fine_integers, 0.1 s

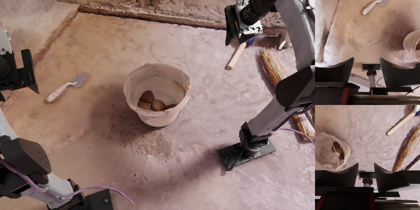R 278 -329 311, 52 5 -85, -3 -100 -8, 52. L 278 352 309, 46 -2 -89, -3 -100 0, 87. Camera -210 120 771, 56 -20 -81, -34 -94 0
27762,-32932,31060,-29591,837,-8286,5218,27815,35244,30926,30413,-395,7436,8700

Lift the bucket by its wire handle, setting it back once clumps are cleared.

26902,-28917,32182,-27900,1688,-9224,5200,27815,35244,30926,30413,-395,7436,8700
